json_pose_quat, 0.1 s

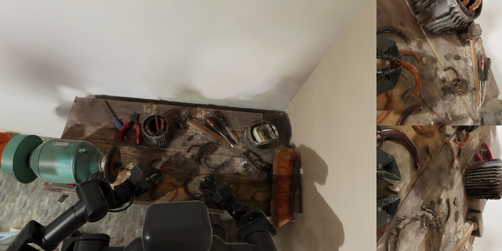R 303 -114 14, 65 49 -58, 60 -80 0, 28. L 339 97 68, 53 -50 -69, -70 -71 -1, 8. Camera 62 -35 1154, 42 -1 -91, -3 -100 0
{"right": {"position": [0.303, -0.114, 0.014], "rotation": [0.145, -0.843, -0.279, -0.436], "gripper": 0.028}, "left": {"position": [0.339, 0.097, 0.068], "rotation": [0.145, 0.849, -0.349, 0.369], "gripper": 0.008}}

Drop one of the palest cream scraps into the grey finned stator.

{"right": {"position": [0.304, -0.114, 0.010], "rotation": [0.144, -0.843, -0.279, -0.437]}, "left": {"position": [0.313, 0.138, 0.057], "rotation": [0.099, 0.890, -0.238, 0.376], "gripper": 0.000}}
